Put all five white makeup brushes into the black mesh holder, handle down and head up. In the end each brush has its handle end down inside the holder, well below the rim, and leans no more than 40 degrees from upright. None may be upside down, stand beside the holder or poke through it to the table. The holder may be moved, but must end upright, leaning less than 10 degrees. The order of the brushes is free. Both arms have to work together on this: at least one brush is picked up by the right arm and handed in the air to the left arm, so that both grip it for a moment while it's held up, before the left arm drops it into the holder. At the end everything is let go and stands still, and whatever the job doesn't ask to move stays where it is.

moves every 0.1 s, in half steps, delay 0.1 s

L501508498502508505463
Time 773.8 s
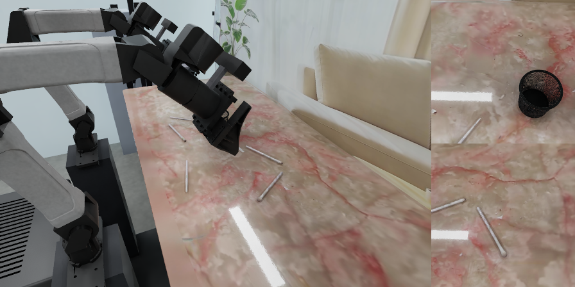C534 R507579365568567528539499408074 L464579469570565530541498409074

L500516496502514510463
L500532494505528519479
L500546489508538527500
L503560488508544534500
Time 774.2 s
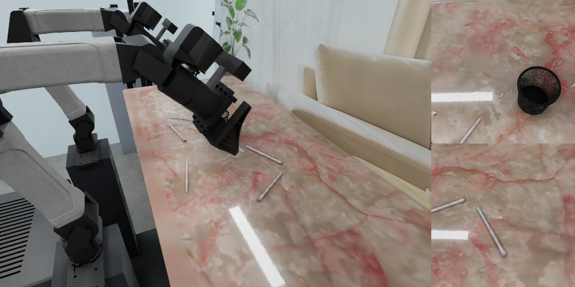C534 R507579365568567528539499408074 L464580468569567527535501406036

L503566488509548536500
L505564489509550534500
L505560489510550532500
L504560486509550534500
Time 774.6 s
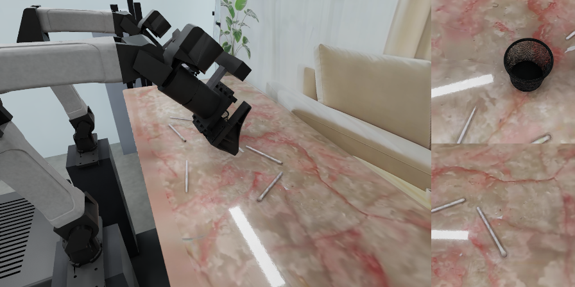C534 R507579365568567528539499408074 L463589467560578515511510401037

L504560484508552534500
L505560483508552534500
L504560484508552532500
L504560484508552532500
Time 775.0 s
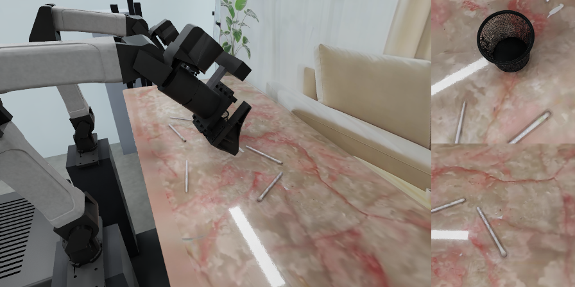C534 R507579365568567528539499408074 L463596465551586506489514402037

L504560484508552534500
L502560486508552534500
L502562486509552534500
L501560487510552532500
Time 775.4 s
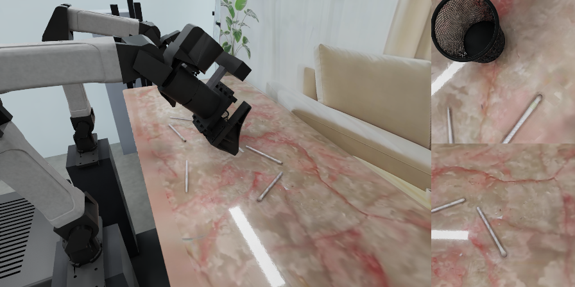C534 R507579365568567528539499408074 L463603463537593499464514408037

L499560491510552532500
L498560495511550535500
L497562497511550535500
L497562497511550535500
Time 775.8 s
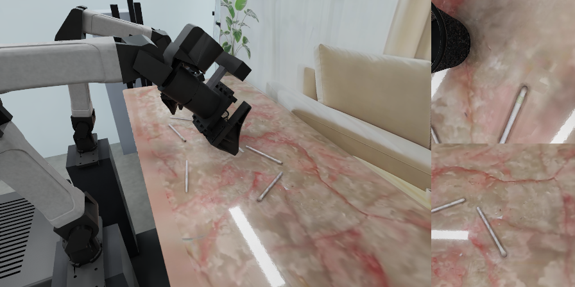C534 R507579365568567528539499408074 L463611460522597495441509420037

L494560498512548533500
L496546500509536525500
L495540502508530523500
L495536502507524520500
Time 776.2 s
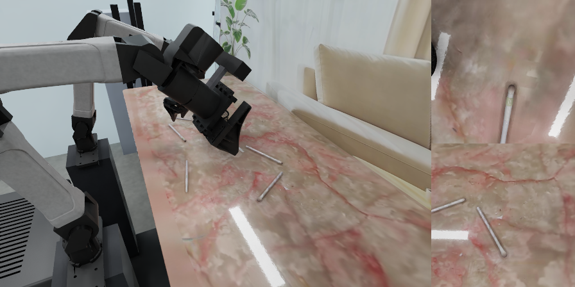C534 R507579365568567528539499408074 L463618459509600496425504434037

L494538500505522519500
L490536498504516517500
L490536498503512514500
L490536498503510514500
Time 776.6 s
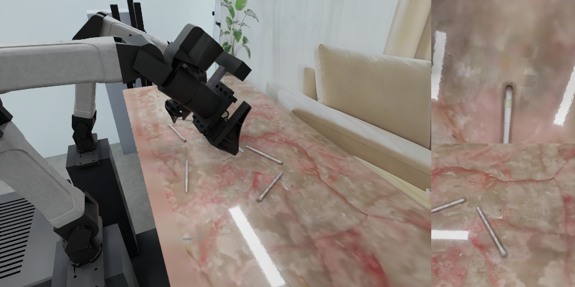C534 R507579365568567528539499408074 L463620460505600498420502440037

L488542497501508513500
L489546495501508513500
L484542496501506513500
L479540493500506515500
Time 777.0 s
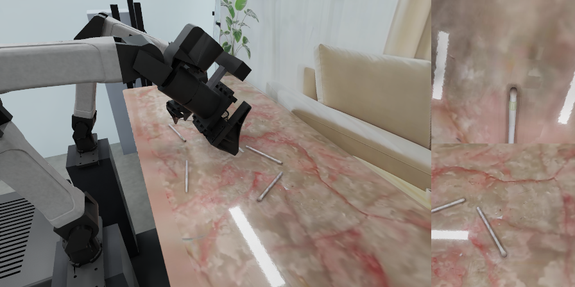C534 R507579365568567528539499408074 L465621460506600499419504442037

L477538493499504517500
L477538493499504517500
L477538493499504517500
L477536493500504515500
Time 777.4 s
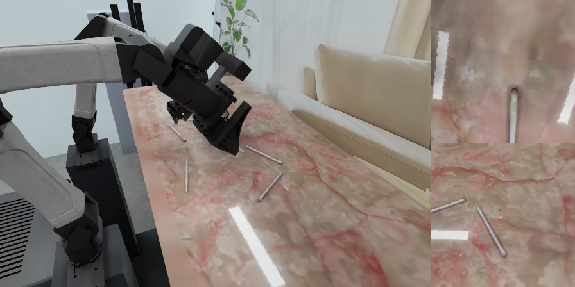C534 R507579365568567528539499408074 L465622460505600499419503442037

L478530495499504513500
L484520497499502508500
L494508500
hold
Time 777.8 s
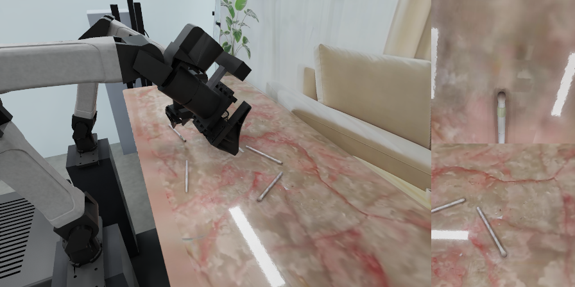C534 R507579365568567528539499408074 L462626459499600498418498443037

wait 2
L502510496
L504520491
L505530489
L503534488
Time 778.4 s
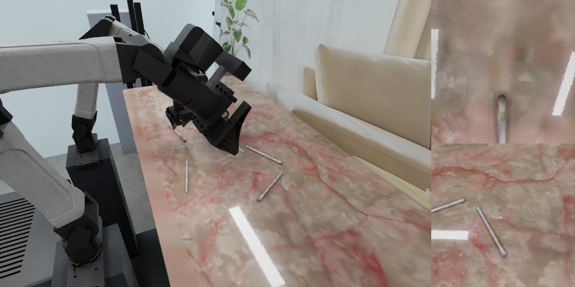C534 R507579365568567528539499408074 L462628459499600499417499444037

L501524492
L500520496
L502516496
L500518496
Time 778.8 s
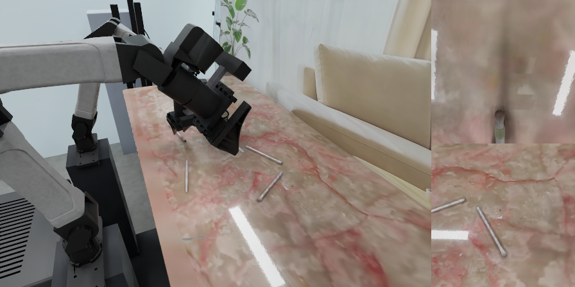C534 R507579365568567528539499408074 L463632458499600498417498445037

L500516496
L500516496
L502516496
L500512496
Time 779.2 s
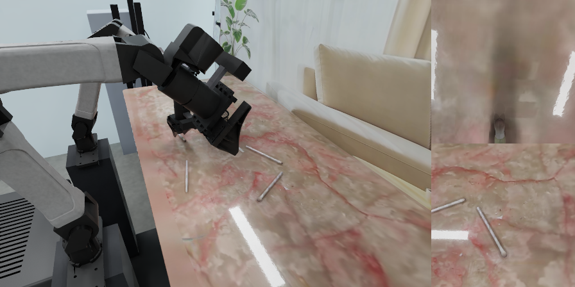C534 R507579365568567528539499408074 L463635458499600499417498445037

L500508496
L502506496
L502504496
L502504496
L502504496
L502504496
L502504496
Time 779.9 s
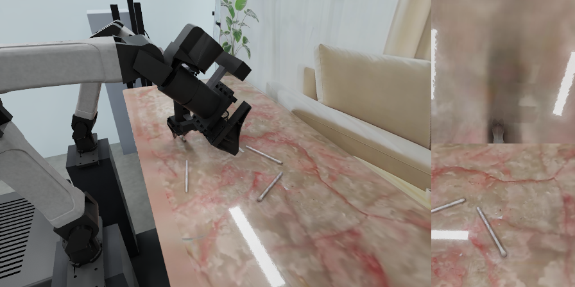C534 R507579365568567528539499408074 L462636458498600499417498444037

L501504498
L501504498
L501504498
R500500500500500500464 L501504498500500500462
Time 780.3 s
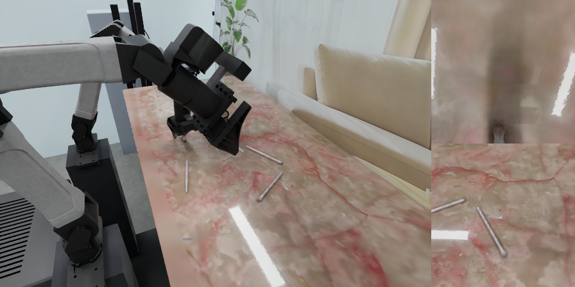C534 R507579365568567528539499408074 L462636458499600499418498443037

R500500500500500500464 L501504498500500500462
R500500500500500500478 L493502497498500504478
L493502495497500503494
R500500500500500500505 L493502495497500503494
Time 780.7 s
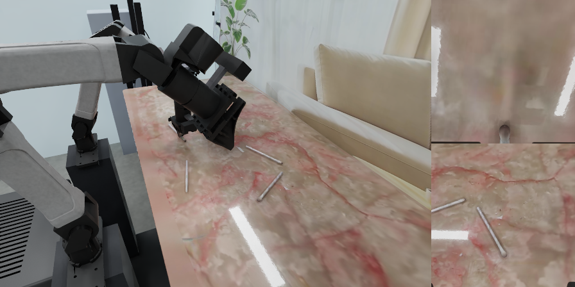C534 R507579365568567528539499408036 L463636458500600500418500443005

L495502496497500503494
L497502497
L497502497
L497502497
R512518507499494502500 L499502497
R527534513497488503500 L499502497
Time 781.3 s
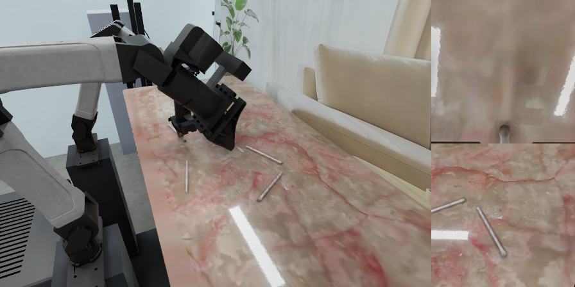C534 R507579365569567529539499408037 L463636458500600500418500443005

R538560523494480508500
R543586527491474516500
R540590523491472516500
R540588523491470516500 L501486498498498499494
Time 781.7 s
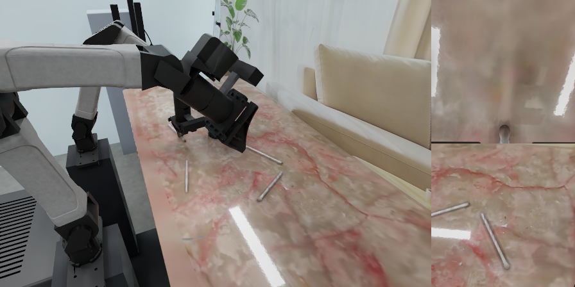C534 R514584369566568533547498412037 L463636458500600500418500443005

R540584523492470514500 L503468499496498498494
R540580523493470512500 L507454499498496495494
R544574525495470511500 L527436507495490481494
R547570526496470509500 L545418512494484467494
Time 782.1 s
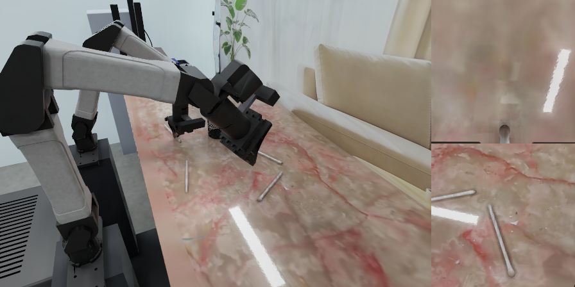C534 R521597373557573538558498419037 L459636456493600496418492443005

R547568526496470509500 L549406512493480460494
R544576525496470509500 L551394519493476456494
R543580522494470508500 L552392520492474453494
R539580521494470508500 L549398518493476456494
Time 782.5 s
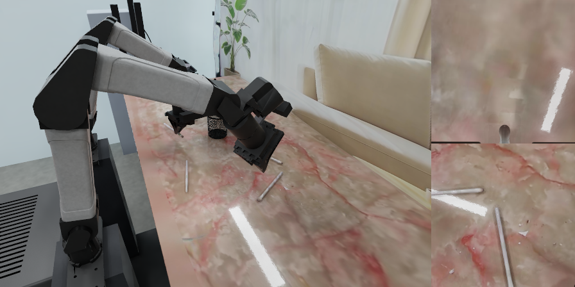C534 R529607378548576544568498427037 L461630455503599489423495437005

R531582515496474509500 L549394516489474454494
R526582511497476507500 L554386516488470451494
R516570504498482506500 L561378519486468446494
R508560501498488506500 L565372521485466442494
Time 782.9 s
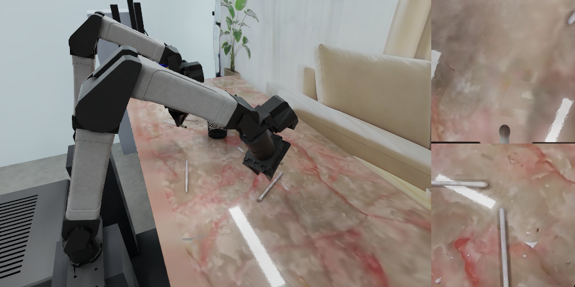C534 R534618381541578547577499436037 L465621456517597482431499428005

R503540499500492504500 L568372520485466442494
R499532497500496506500 L564372518484466445494
R497528497500498506500 L564374518484466445494
R496530494500498506500 L563372520484464445494
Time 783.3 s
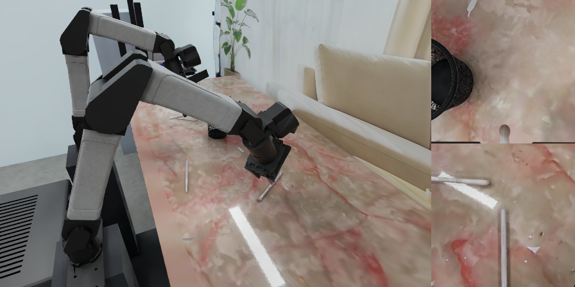C534 R535620382540578548579498438037 L473611457540589477444504417005

R496530494500498506500 L561372521483464447494
R496530494499498508500 L557372520482464449494
R494526493499498508500 L559374520480464448494
R495516496 L557372520480464448494
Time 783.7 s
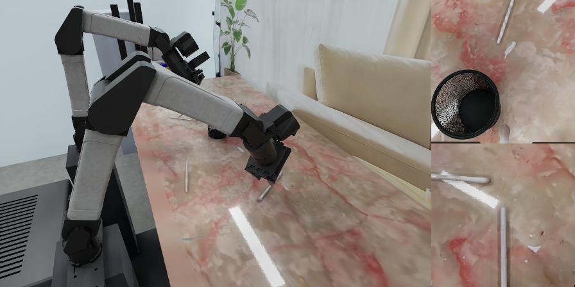C534 R535623382538579548579499439037 L483601459561576477460505409005

R496504498 L552378520480466450494
L547386518478466454494
L543398516477466458494
L539410514475466461494
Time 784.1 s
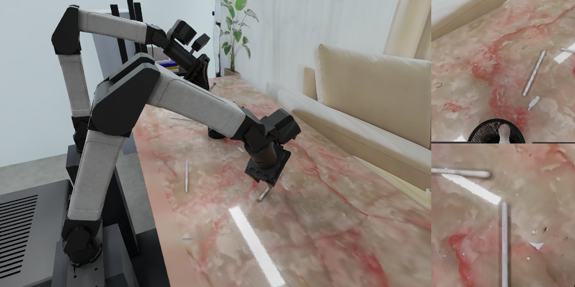C534 R535624382537579549579501439037 L495589461580556481475503403005

L519428512481472473494
L516436513482474475494
L519438517487474473494
L525434519490474472494
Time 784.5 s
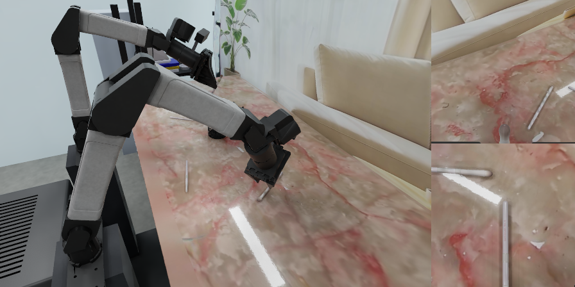C534 R535624382536579549579501439037 L502583462589543485485495401005

L515444517491478479494
L512454518493480482494
L513464516494482482494
L513472514494482484494
